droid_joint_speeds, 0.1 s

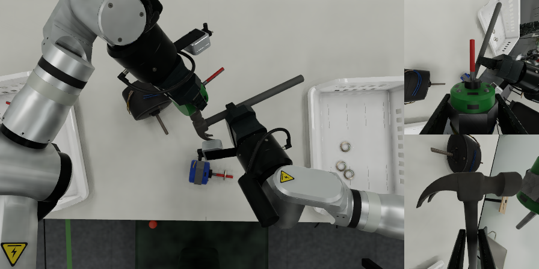R joints -50 -55 71 -123 6 56 -102, 364 -69 214, 68 36 -64, 59 25 77, 20. L joints -79 31 -35 -57 89 99 90, 388 35 300, -37 -45 -81, -49 -65 58, 70. Camera 303 -3 896, 1 1 -100, 2 -100 -1

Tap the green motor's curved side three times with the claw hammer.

[0.30, 0.01, 0.12, 0.06, 0.49, -0.13, 0.15, 1.00, -0.03, 0.00, 0.01, 0.03, 0.00, 0.01, 0.02, 0.38]
